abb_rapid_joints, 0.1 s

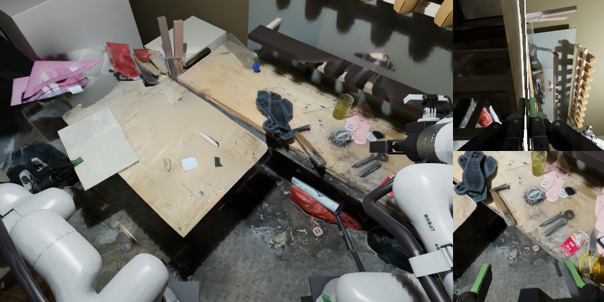R joints -4 -62 -8 -160 -2 126 -5, 349 -367 398, 48 2 -88, -3 -100 -4, 85. L joints 50 77 13 -65 -87 72 56, 542 666 17, 64 -77 0, 0 0 100, 4. Camera -1 52 1046, 48 1 -88, -3 -100 -2
T_ROB_R: MoveAbsJ [-4.3,-62.4,-8.2,-160.0,-2.0,125.9,-4.8], vmax, fine, tool0;
T_ROB_R: g_MoveTo 84.9;
T_ROB_L: MoveAbsJ [49.8,77.5,13.2,-64.9,-87.3,71.9,55.8], vmax, fine, tool0;
T_ROB_L: g_MoveTo 3.9;

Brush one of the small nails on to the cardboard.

T_ROB_R: g_MoveTo 85.6;
T_ROB_L: MoveAbsJ [50.7,70.6,15.1,-78.4,-86.2,70.1,62.1], vmax, fine, tool0;
T_ROB_L: g_MoveTo 0.0;
